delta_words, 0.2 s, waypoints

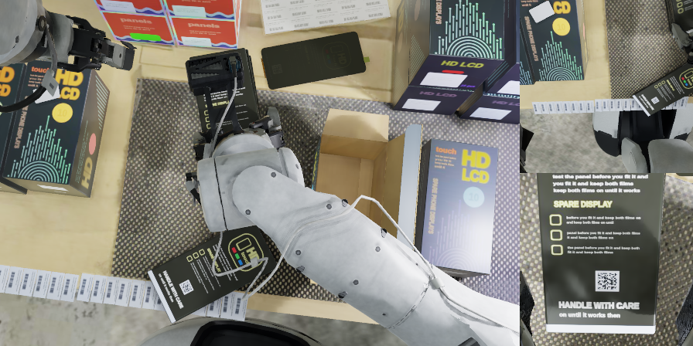R -34 809 241, -10 85 52, 98 0 19, 105. L -200 577 258, 4 97 26, 99 0 -13, 120. Camera 894, 0 98 22, 100 0 0

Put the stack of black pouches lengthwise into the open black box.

R left 1 down 10 near 3 tipaway 0 close 1 L right 0
